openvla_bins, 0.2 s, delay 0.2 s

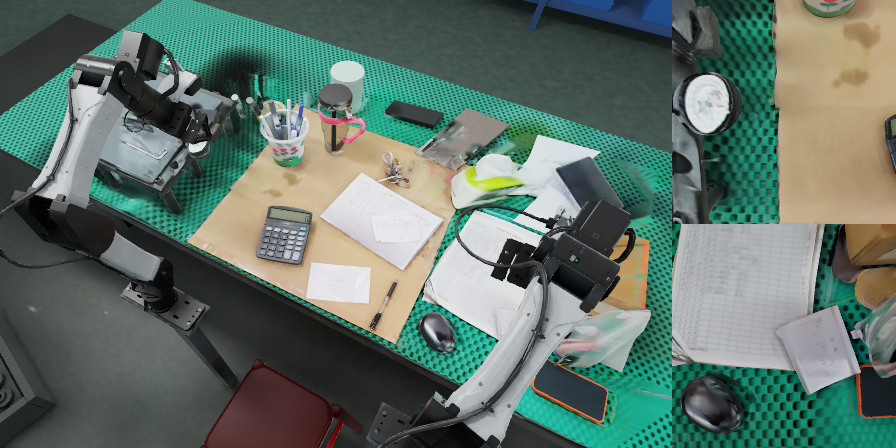R 338 90 722, 23 14 96, 88 40 -27, 98. L -318 -207 920, 23 13 96, 88 39 -27, 98. Camera 958, 0 -56 -83

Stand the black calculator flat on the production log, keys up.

128 128 128 128 128 128 255 143 138 138 126 130 147 121
